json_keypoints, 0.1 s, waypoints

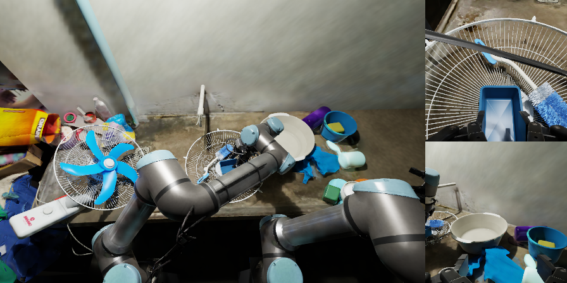R 315 -771 313, 79 48 -38, 52 -85 0, 87. L 501 -152 109, -8 50 -86, 99 15 -1, 47. Camera 5 -29 1058, 55 -2 -84, -3 -100 0
{"right": {"points": [219.9, -828.7, 358.5, 287.0, -725.2, 313.3, 342.6, -816.7, 313.2]}, "left": {"points": [510.2, -211.8, 212.5, 534.0, -147.0, 108.7, 467.4, -156.9, 109.1]}}

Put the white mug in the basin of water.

{"right": {"points": [220.2, -829.2, 358.2, 286.9, -725.2, 313.2, 343.0, -817.0, 312.8]}, "left": {"points": [510.3, -211.2, 223.9, 530.3, -148.2, 119.4, 471.4, -157.1, 119.7]}}
